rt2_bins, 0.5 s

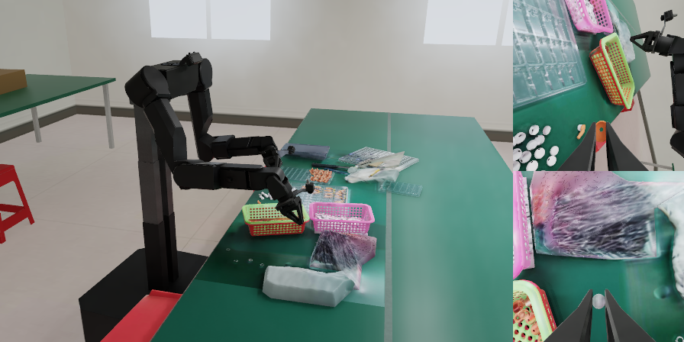R 621 -296 101, 53 3 -85, 8 -100 1, 12. L 411 77 121, 44 -81 -40, -19 -52 83, 10. Camera 989 -1731 815, -32 88 -34, 94 34 0

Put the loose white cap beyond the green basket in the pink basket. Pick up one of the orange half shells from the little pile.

0 144 175 129 128 132 139 235 131 111 133 96 146 147 242
